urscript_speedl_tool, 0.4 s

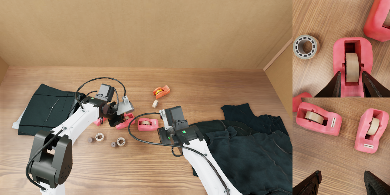R 103 760 257, -12 92 37, 96 1 29, 57. L -102 832 354, 43 89 15, 41 -5 -91, 29. Camera 889, 1 87 49, 100 -2 0

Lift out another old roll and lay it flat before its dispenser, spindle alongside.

speedl(in_tool([0.000, 0.000, 0.000, 0.00, 0.00, 0.00]), a=5) # right
rq_move(95) # right
speedl(in_tool([0.069, -0.016, -0.093, 0.11, 0.11, 0.04]), a=5) # left
rq_move(172) # left
